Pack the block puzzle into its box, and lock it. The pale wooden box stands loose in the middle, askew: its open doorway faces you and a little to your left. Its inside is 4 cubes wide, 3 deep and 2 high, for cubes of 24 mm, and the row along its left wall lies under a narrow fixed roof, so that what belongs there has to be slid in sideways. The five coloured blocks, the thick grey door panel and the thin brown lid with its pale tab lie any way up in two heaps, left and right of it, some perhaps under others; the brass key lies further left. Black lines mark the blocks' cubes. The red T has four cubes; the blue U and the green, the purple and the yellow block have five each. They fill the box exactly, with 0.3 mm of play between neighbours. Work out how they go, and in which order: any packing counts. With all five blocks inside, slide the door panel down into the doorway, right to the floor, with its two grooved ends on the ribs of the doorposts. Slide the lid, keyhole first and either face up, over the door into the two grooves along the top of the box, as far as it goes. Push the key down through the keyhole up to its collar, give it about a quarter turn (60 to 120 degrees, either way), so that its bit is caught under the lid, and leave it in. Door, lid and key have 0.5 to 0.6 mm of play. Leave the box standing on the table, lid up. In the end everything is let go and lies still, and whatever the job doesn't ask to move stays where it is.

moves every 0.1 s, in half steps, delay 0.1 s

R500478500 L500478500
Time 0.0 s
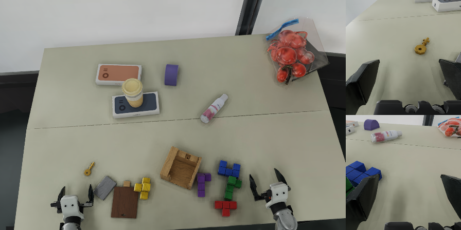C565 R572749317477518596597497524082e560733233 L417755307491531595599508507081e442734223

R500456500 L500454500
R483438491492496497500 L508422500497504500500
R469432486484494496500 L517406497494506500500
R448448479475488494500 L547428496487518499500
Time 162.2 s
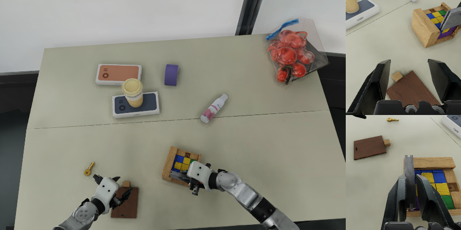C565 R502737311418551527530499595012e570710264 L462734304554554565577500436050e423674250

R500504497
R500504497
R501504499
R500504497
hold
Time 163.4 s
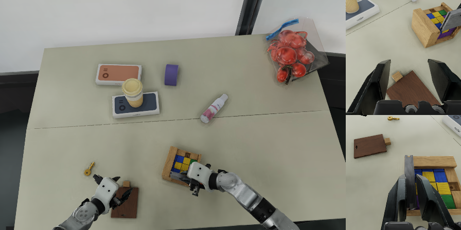C565 R503738311418551527530498595012e570710264 L462734304554554565577500436050e423674250

R507514499
R506516497
R506522500
R504520501
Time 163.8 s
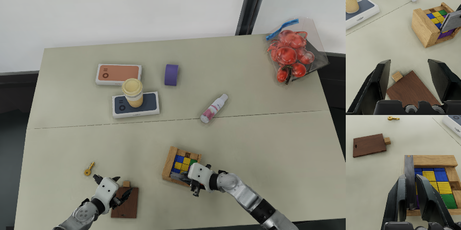C565 R503740311418550527529497596012e570711263 L462734304554554565577500436050e423674250

R503522500
R501526499
R500500500500500500490
R500500500
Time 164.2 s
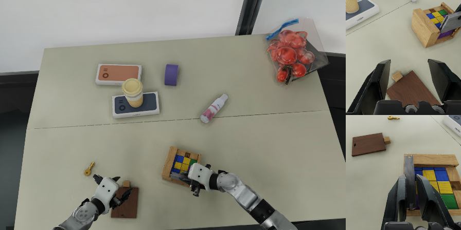C565 R503741311418551527529497596012e570712263 L462734304554554565577500436050e423674250

R500492500
R500494503
R499494501
R500496503
R500496503
R500502503
R500506503
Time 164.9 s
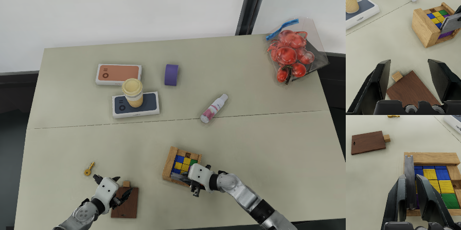C565 R503741311418551526529497596012e570712263 L462734304554554565577500436050e423674250

R500512503
R500516500
R500520500
R500520500
